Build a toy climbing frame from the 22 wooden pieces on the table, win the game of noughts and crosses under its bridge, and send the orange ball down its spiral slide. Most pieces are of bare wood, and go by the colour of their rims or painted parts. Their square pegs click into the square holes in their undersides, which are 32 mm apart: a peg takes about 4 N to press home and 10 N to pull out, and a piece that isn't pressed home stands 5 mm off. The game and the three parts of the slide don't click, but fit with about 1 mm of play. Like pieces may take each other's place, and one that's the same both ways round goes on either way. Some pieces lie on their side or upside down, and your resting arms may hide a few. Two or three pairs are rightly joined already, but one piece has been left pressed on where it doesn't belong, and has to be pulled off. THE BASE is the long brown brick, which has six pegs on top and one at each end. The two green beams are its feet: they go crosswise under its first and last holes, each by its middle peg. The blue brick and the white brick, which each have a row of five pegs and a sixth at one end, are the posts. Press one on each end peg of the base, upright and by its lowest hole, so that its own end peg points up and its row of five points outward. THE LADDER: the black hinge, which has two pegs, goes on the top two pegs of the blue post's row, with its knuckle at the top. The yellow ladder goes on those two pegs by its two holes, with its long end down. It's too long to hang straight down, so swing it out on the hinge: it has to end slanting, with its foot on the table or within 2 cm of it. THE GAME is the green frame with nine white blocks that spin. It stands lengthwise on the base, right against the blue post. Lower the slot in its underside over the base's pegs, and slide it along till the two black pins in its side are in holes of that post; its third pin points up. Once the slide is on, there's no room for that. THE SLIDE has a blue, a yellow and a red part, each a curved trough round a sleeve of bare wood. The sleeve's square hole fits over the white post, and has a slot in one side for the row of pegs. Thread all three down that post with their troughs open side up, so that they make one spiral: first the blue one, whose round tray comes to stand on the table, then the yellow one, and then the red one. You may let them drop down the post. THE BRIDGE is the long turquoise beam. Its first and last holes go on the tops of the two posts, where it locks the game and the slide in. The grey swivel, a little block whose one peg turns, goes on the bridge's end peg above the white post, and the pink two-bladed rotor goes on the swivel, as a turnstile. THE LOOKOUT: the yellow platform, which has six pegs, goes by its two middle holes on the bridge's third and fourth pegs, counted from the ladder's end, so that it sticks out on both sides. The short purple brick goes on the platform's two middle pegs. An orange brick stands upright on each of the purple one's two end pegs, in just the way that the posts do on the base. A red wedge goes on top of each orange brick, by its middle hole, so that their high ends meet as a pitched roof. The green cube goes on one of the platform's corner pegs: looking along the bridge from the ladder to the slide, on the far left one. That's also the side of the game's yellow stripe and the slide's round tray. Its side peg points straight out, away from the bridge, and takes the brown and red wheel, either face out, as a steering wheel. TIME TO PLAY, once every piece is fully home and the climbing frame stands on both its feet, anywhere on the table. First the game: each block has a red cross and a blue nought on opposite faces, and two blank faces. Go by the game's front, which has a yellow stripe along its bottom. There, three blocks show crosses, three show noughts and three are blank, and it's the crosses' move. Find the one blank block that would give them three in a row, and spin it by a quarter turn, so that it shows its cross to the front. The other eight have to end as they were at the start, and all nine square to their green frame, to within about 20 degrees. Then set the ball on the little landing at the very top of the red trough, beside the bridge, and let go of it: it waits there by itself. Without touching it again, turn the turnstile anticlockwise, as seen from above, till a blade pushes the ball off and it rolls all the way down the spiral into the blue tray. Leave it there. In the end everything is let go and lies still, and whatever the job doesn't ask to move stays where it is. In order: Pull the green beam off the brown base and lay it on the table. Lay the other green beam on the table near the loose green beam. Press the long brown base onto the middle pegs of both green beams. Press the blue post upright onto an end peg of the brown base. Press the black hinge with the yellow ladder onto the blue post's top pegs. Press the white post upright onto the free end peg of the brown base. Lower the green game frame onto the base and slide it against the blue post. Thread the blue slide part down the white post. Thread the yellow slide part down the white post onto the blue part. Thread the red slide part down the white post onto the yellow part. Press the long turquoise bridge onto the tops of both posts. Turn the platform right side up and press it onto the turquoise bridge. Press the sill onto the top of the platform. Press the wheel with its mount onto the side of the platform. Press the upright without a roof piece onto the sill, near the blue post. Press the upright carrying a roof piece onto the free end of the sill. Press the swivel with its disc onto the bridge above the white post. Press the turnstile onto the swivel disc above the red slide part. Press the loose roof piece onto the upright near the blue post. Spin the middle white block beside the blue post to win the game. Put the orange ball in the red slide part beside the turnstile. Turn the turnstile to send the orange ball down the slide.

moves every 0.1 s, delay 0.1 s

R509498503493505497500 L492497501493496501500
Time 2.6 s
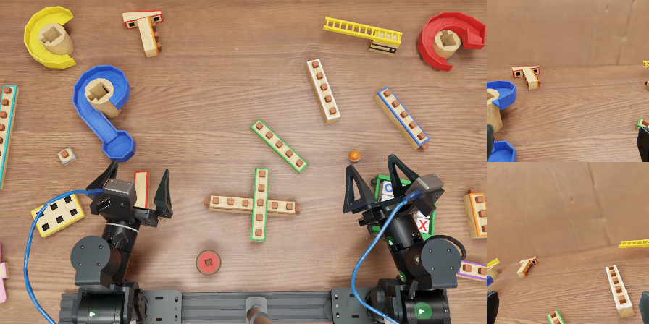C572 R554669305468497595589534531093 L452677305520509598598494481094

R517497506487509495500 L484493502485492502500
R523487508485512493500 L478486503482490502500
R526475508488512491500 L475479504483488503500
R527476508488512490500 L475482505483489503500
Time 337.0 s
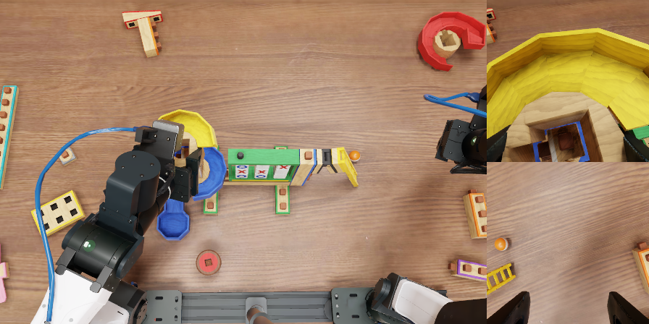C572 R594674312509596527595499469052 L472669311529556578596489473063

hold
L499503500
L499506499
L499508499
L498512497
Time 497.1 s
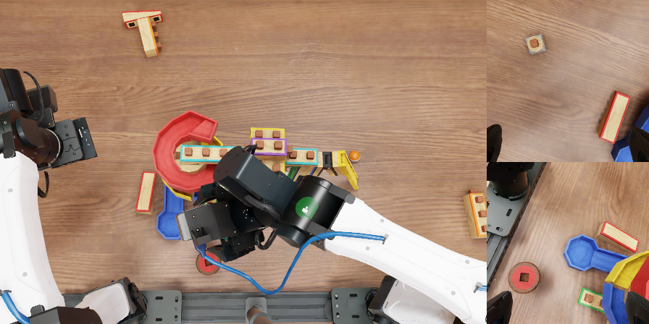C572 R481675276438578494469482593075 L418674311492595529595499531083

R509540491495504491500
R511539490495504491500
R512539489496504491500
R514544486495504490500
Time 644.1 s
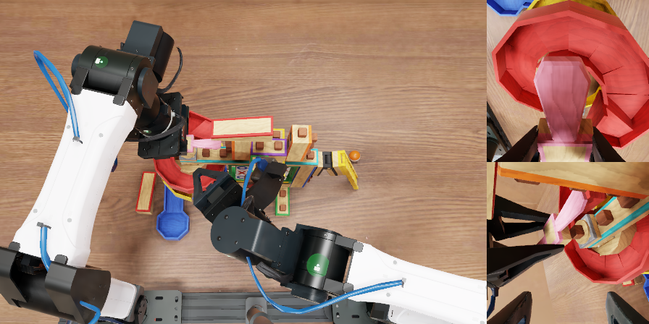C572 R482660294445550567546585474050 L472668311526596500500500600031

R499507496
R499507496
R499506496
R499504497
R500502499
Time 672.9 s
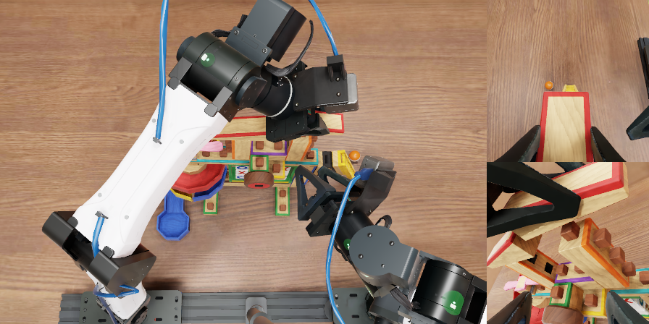C572 R523650295457533584578560516050 L529642311571571498498498400031

L498503499
L495505499
L493505499
L492504499
L493503499501499501490
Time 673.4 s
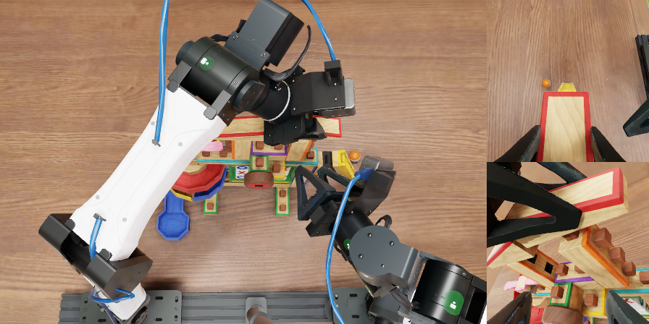C572 R523650295457533584578560516050 L528644310570571497498498400031

L494502501
L496501504
L497501505
L497502505
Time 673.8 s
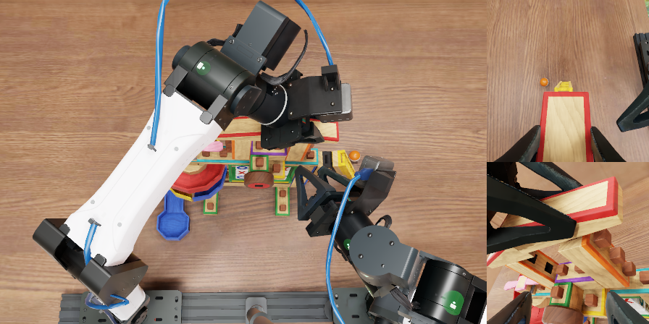C572 R523650295457533584578560516050 L527644308570571497497498400031

L497502505
L497502505
L497502505
L497501504
L498501503
L499501502
hold
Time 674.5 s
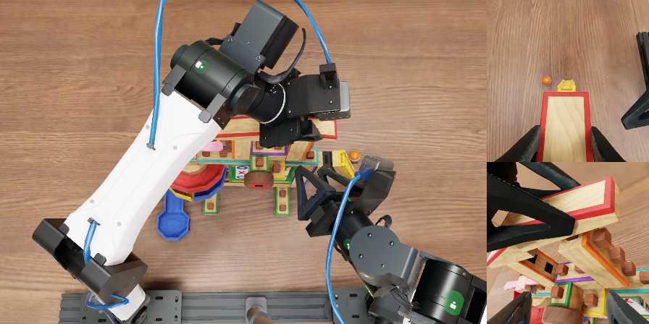C572 R523650295457533584578560516050 L527644309570572498498499400031

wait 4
L499500500
hold
hold
L500501500
hold
hold
hold
L500501499
L500501500
hold
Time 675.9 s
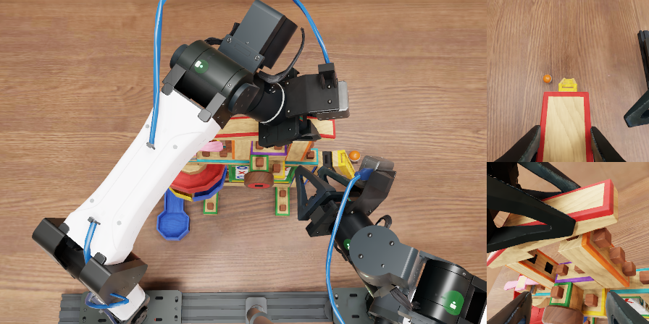C572 R523650295457533584578560516050 L526645310569572498499498400031

L500499500
L501500499
hold
hold
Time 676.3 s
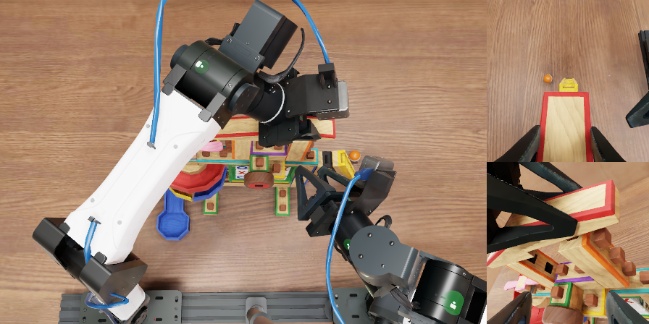C572 R523650295457533584578560516050 L526645310569572498499499400031

L500499499
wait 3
L500500499
L500503499
L500506500
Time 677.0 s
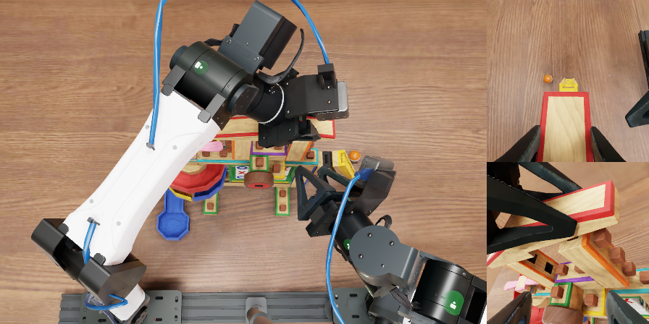C572 R523650295457533584578560516050 L526645310570572498499499400031

L500506499
L500504499
hold
hold
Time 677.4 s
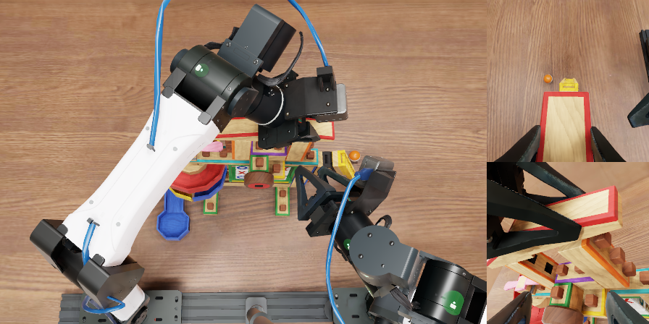C572 R523650295457533584578560516050 L526646310570572498499499400031

hold
L498516502498499504490
L496530504496498508490
L494540505494497511490
L492549507492497515490
